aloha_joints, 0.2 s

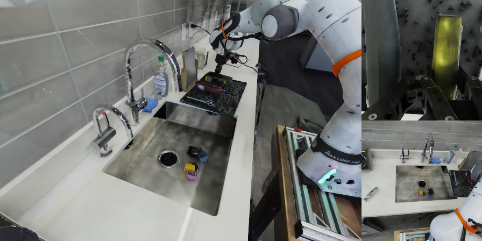R joints -37 56 -18 -71 26 126 -64, 506 -568 208, 9 2 -100, -2 100 2, 36. Camera 337 568 688, 26 -75 -60, -93 -37 5
[-0.647, 0.975, -0.317, -1.245, 0.446, 2.208, -1.118, 0.41]

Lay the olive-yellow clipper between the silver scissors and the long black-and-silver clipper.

[-0.648, 0.991, -0.320, -1.229, 0.450, 2.223, -1.102, 0.54]
